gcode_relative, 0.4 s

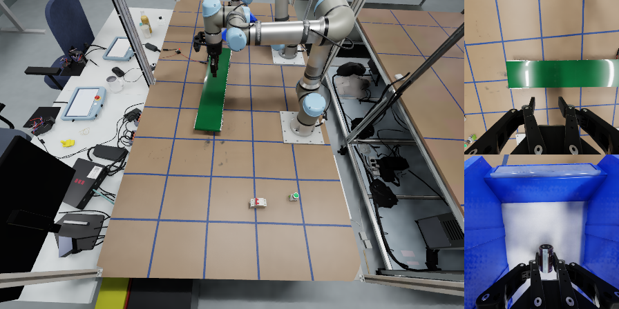R 432 -654 40, -1 0 -100, 39 -92 0, 31. L 542 245 303, 0 0 -100, -7 -100 0, 55. Camera 465 1135 1015, -2 -48 -88, -100 -1 4

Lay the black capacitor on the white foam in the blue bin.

T1 G91 G1 X0.0 Y0.2 Z-0.6 A0.0 B0.0 C0.0 S0.2
